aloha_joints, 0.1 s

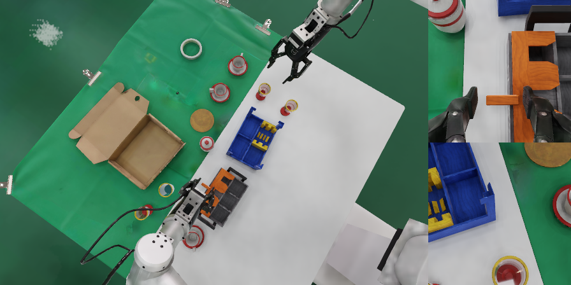R joints 65 52 -138 54 87 -78 5, 410 -342 167, 9 33 -94, 96 -27 0, 72. L joints -62 -29 144 -40 -90 68 8, 407 132 73, -1 -50 -86, -100 1 0, 53. Camera 402 84 886, 8 -13 -99, -83 -55 0
[-1.091, -0.505, 2.520, -0.695, -1.564, 1.183, 0.137, 0.44, 1.139, 0.907, -2.400, 0.936, 1.512, -1.367, 0.083, 0.60]

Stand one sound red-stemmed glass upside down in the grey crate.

[-1.094, -0.526, 2.522, -0.741, -1.563, 1.196, 0.103, 0.46, 1.132, 0.890, -2.404, 0.918, 1.507, -1.350, 0.076, 0.59]
